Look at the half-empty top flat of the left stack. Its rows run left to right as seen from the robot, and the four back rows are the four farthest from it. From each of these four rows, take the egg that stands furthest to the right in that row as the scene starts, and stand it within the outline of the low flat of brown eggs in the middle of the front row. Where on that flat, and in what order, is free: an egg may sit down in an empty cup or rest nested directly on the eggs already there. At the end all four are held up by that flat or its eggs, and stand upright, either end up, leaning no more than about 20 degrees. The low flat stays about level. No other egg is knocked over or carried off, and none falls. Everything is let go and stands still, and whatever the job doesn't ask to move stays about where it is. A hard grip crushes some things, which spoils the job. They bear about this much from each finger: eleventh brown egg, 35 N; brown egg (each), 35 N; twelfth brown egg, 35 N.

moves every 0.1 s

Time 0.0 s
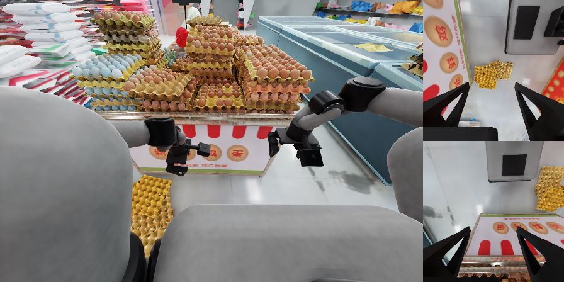C546 R558597318500600496400500506089e616532259 L467615323500600503498503400089e410529269

R505494503e500494499
R518476509502500499500e499480494 L502501498
R534449517506500498500e497460486 L502501498
R544421520510500497500e493446477 L501501498
R543400517514500499500e488440469 L501501498
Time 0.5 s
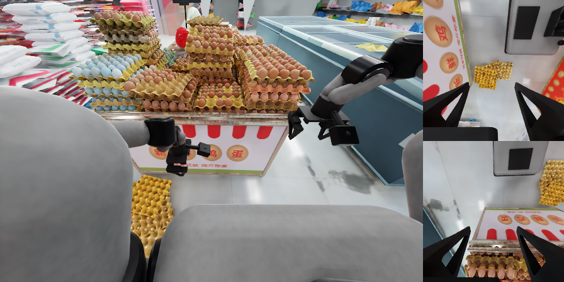C546 R572574324503600505400502505089e614518253 L467615323500600503498503400089e410529269

R536388509517499500500e484442463 L501501498
R524390498518498501500e482451461
R513405491517497501500e483462465
R508439491512498499500e487476475
R504482494e493490490
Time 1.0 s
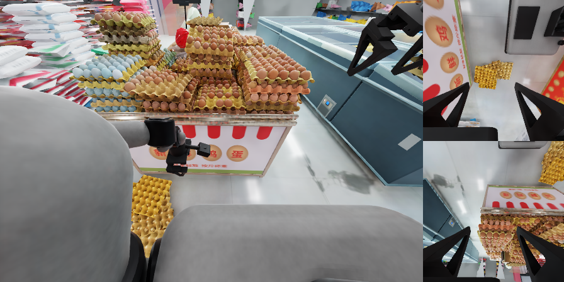C547 R586528327502595532400502501089e614497242 L472612325500600504500504400089e416527270

R502505498
R499504499
R498502499
R498501499
hold
hold
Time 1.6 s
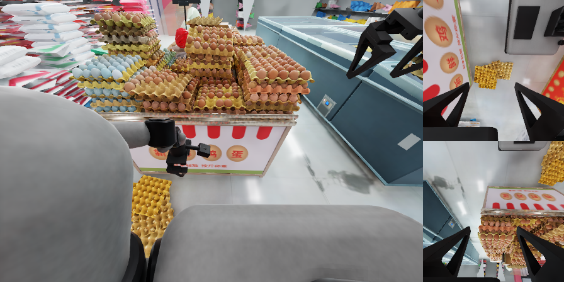C547 R587529327502595531400502501089e614497242 L472613325500600503500503400089e416526269

hold
L495484500500500500466
L489469501500500500466
L480452502500500500479
L474442504500500501500
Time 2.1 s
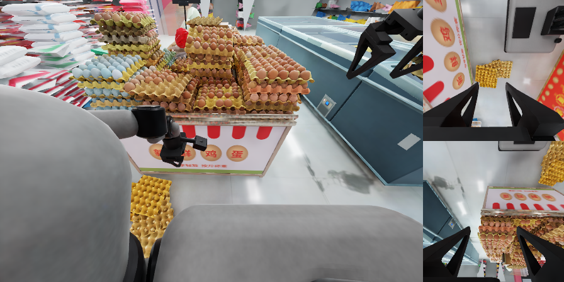C547 R587529327502595531400502501089e614497242 L468602325501600503498503400052e416519263

L473440501500500501500e506453460
L474440501500501501500e509458460
L473438503
L474437504501500501500
L475440500
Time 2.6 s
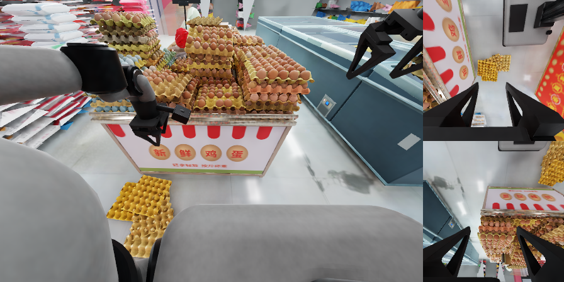C547 R587529327502595530400502501089e614497242 L458573326500600501493501400053e418504247

L474441500500500500500
L475441500
L476441499500500500500
L480449498
L483456498
